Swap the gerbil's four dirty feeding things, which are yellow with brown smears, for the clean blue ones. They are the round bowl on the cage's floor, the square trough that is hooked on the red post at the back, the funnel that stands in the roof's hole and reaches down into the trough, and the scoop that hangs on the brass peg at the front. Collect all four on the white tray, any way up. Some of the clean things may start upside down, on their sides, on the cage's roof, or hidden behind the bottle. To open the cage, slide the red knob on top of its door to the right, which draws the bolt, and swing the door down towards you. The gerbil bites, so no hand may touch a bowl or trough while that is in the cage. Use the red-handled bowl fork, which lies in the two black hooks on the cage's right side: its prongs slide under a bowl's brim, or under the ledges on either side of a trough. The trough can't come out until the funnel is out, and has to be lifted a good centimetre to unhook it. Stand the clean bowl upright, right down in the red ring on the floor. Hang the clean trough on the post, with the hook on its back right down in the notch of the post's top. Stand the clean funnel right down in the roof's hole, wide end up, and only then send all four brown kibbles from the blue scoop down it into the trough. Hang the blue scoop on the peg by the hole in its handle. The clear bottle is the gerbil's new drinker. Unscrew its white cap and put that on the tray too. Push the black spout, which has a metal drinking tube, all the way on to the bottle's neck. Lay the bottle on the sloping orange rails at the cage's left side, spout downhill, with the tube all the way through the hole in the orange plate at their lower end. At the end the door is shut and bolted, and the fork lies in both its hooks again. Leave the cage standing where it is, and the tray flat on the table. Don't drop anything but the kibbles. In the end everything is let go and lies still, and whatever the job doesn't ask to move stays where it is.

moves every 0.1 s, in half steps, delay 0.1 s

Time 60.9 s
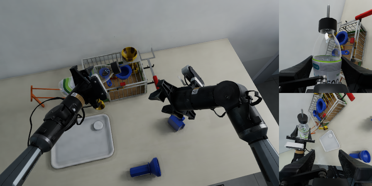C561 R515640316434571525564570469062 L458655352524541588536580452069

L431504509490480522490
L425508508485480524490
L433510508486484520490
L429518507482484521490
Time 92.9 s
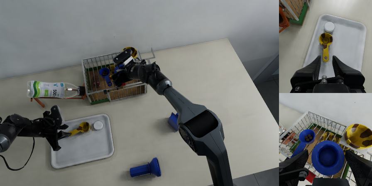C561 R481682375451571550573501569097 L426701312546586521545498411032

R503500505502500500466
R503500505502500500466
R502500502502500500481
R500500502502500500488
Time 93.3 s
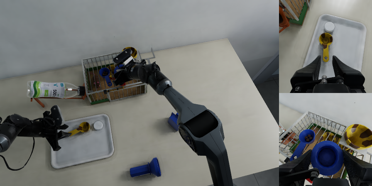C561 R481682375451571551573501569076 L426701312546586521545498411032

R500500502500500500488
R500500500500500500488
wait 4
R500488500
R502474500
R524450503497504504490
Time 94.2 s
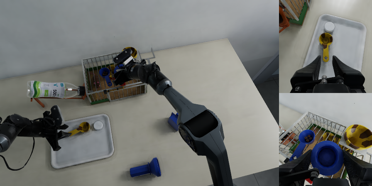C561 R481682375451571551573501569076 L426701312546586521545498411032

R548430507497506507490
R573438510496510509490
R591450515496512511490
R597470513496510511490
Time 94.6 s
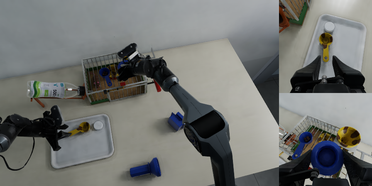C561 R488675376451571551575503567076 L426701312546586521545498411032

R572488506495506507490
R569496501495504507490
R572498495495502507490
R585498494495502507490
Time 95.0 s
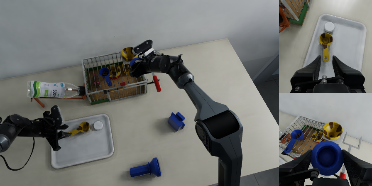C561 R501674378450570551577508563076 L426701312546586521545498411032

R568494497497502506490
R567500499
R569508499
R580516499
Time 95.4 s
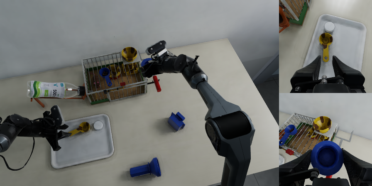C561 R512675378450570551577510562076 L426701312546586521545498411032

R563512500
R560516505502500500490
R559522511504498501490
R568532515504498499490
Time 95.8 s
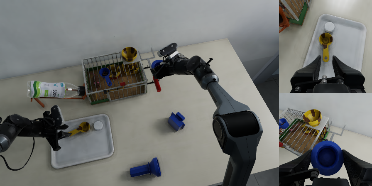C561 R523679379450570551577510563076 L426701312546586521545498411032

R557528513
R554540516500502498490
R553548520500502498490
R560554526503502496490
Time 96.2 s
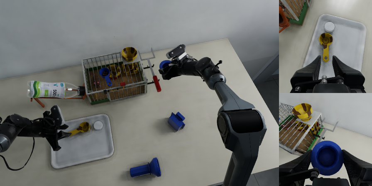C561 R532684382451569553577506564076 L426701312546586521545498411032

R549542522
R545536523503504496490
R537532521
R535530521502502498490
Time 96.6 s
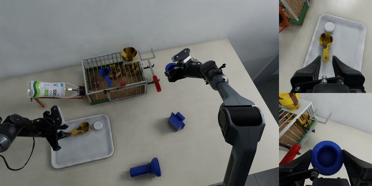C561 R540693385453571553577504563076 L426701312546586521545498411032

R533526519
R529520518502504498490
R524514515
R520510512
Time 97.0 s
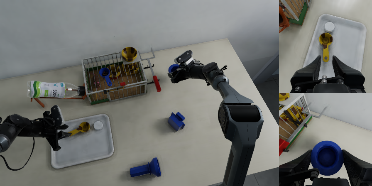C561 R544699387455571554578502563076 L426701312546586521545498411032

R518508512
R516506511
R517506509502502500490
R517508509
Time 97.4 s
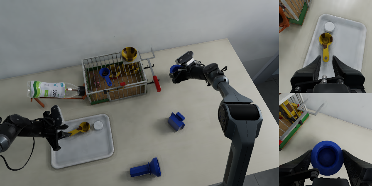C561 R546701388456572554578501563076 L426701312546586521545498411032

R513504509
R511500506
R509494506
R507494505
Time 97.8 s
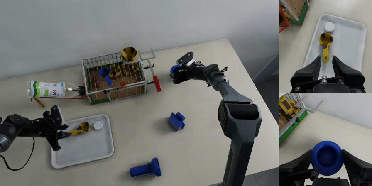C561 R547703389457572554578500563076 L426701312546586521545498411032

R507494503
R506494503
R506496503
R502496500
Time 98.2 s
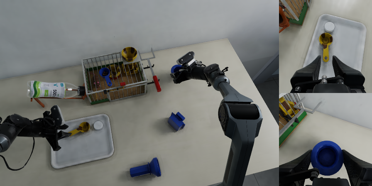C561 R548702389457571555578500562076 L426701312546586521545498411032

hold
hold
hold
R500506500
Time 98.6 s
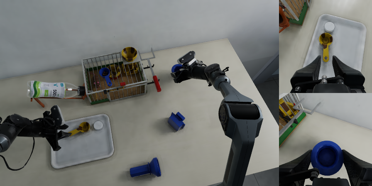C561 R548702390457571556579500561076 L426701312546586521545498411032

R500514500
R500522498
R500526498
R501526496498500498490
R503528496
